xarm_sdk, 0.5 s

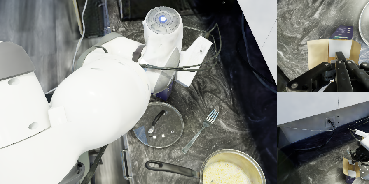R 467 219 156, 15 31 -94, -62 -71 -33, 0. Camera 286 -337 943, 9 52 -85, 98 -18 0
arm.set_servo_cartesian([467.4, 219.4, 156.0, -160.4, 4.8, -39.4])
arm.set_gripper_position(1)

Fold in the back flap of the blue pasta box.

arm.set_servo_cartesian([452.9, 213.2, 169.1, -164.9, 11.5, -60.4])
arm.set_gripper_position(0)
